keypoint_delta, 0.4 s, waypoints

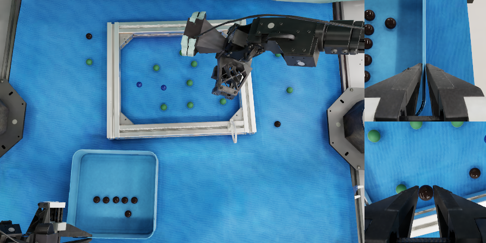R 109 700 268, -19 98 5, 26 1 97, 14. L -184 730 -96, 73 68 -1, -2 0 -100, 3. Camera 791, 3 98 21, 100 -3 0

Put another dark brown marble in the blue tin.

R398487384475492517466492491 L500500500500500504500500495
